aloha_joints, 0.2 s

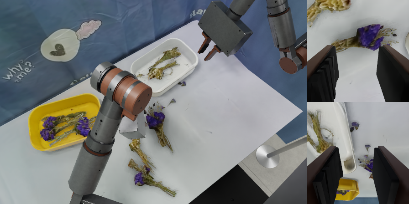R joints -68 81 102 -114 40 128 122, 418 -234 160, 5 43 -90, -99 11 0, 26. L joints -123 -103 135 -101 -29 121 -130, 377 67 155, -7 -19 -98, 81 -58 6, 30. Camera 176 190 809, 31 -26 -92, -64 -77 0
[-2.152, -1.800, 2.358, -1.758, -0.509, 2.105, -2.269, 0.42, -1.186, 1.415, 1.789, -1.991, 0.703, 2.234, 2.124, 0.36]

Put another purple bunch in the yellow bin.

[-2.131, -1.807, 2.430, -1.731, -0.482, 2.080, -2.074, 0.42, -1.186, 1.415, 1.789, -1.991, 0.703, 2.234, 2.124, 0.36]
